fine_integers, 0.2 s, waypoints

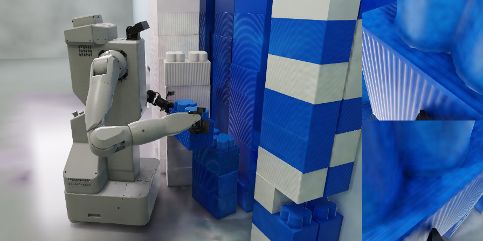R 485 -172 635, 14 80 -58, 99 -17 0, 0. L 323 102 639, 86 -34 -37, -32 -94 14, 0. Camera 532 -1753 1268, -9 93 -34, 100 10 0
48473,-17188,63537,-18069,-15253,-9345,0,32294,10187,63930,23694,-2756,15570,0

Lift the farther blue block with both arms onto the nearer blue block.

49060,-14799,66466,-17371,-15322,-9251,0,32877,10671,66228,23550,-1986,15846,0
